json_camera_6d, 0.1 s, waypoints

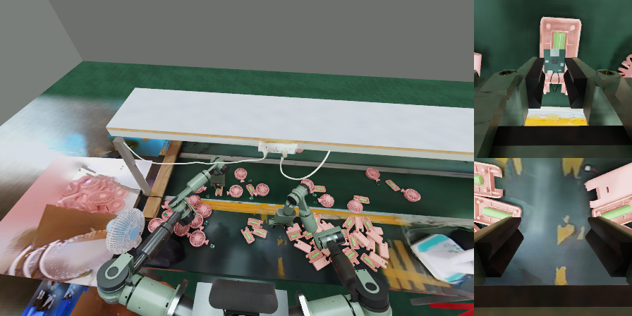R 247 401 1162, -3 64 77, 100 8 -3, 60. L -131 202 1387, -2 57 82, 100 3 0, 19. Camera 1251, 2 -64 -77
{"right": {"position": [0.247, 0.401, 1.162], "rotation": [0.082, -0.763, 0.641, 0.996, 0.080, -0.032], "gripper": 0.060}, "left": {"position": [-0.131, 0.202, 1.387], "rotation": [0.027, -0.820, 0.572, 0.999, 0.033, 0.001], "gripper": 0.019}}

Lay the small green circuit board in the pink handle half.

{"right": {"position": [0.247, 0.402, 1.161], "rotation": [0.084, -0.771, 0.631, 0.996, 0.080, -0.035], "gripper": 0.061}, "left": {"position": [-0.127, 0.196, 1.392], "rotation": [0.088, -0.821, 0.565, 0.996, 0.079, -0.039], "gripper": 0.007}}
